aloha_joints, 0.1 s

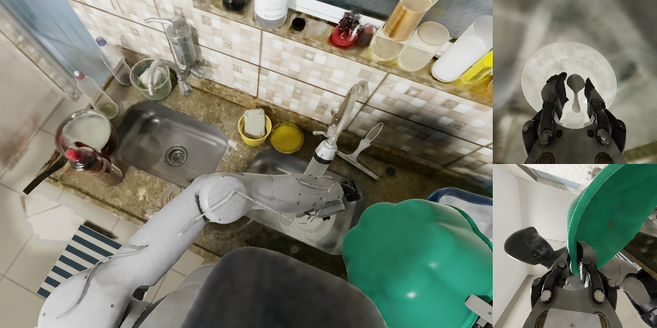R joints 21 24 9 -116 87 6 74, 262 -286 425, 27 96 -2, 24 -9 -97, 6. L joints -1 -106 33 -48 -22 10 -46, 448 -129 -70, 16 -18 -97, -77 -64 0, 30. Camera 175 41 872, 32 14 -94, 41 -91 0
[-0.022, -1.850, 0.577, -0.841, -0.383, 0.168, -0.805, 0.25, 0.359, 0.424, 0.153, -2.023, 1.524, 0.107, 1.300, 0.05]

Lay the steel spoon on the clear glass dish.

[0.036, -1.873, 0.531, -0.759, -0.311, 0.148, -0.853, 0.00, 0.359, 0.424, 0.153, -2.023, 1.524, 0.107, 1.300, 0.00]
